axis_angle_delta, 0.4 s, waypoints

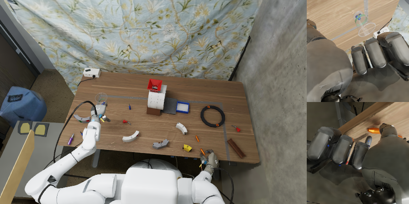R 320 -349 17, 51 25 -82, -41 91 2, 28, tips -35 -154 233, -33 -191 234, -9 -152 134, 12 -153 130, 32 -157 124. L 497 356 191, 24 10 -97, 90 36 26, 95, tips -66 118 226, -70 232 225, -23 155 128, -2 156 126, 18 164 119. Camera -106 5 1329, 54 2 -84, 6 -100 1

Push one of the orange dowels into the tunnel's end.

right position: 0.3 0.2 -1.0; rotation: 1.00 -0.01 0.06 0.1; gripper: 2.7
left position: 0.0 0.0 0.0; rotation: -0.92 0.29 0.25 0.1
